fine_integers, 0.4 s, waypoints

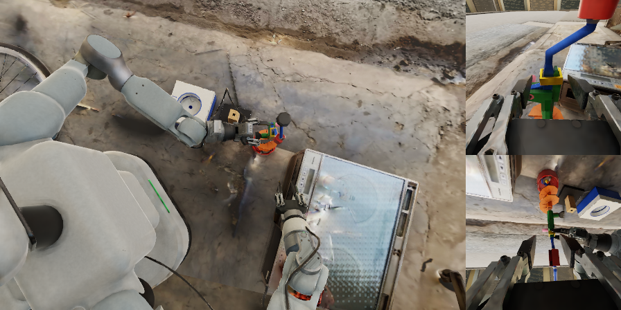R 456 -225 417, 40 58 -71, -83 56 0, 39. L 538 -54 328, 82 -51 -26, -53 -85 -1, 56. Camera 319 -126 1253, 6 9 -99, 83 -56 0
45624,-22519,41678,-11278,21304,4602,3865,53815,-5416,32766,21775,-6232,16670,5585

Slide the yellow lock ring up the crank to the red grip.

45615,-22510,41677,-11265,21314,4606,3976,53855,-5477,32843,21756,-6217,16696,0
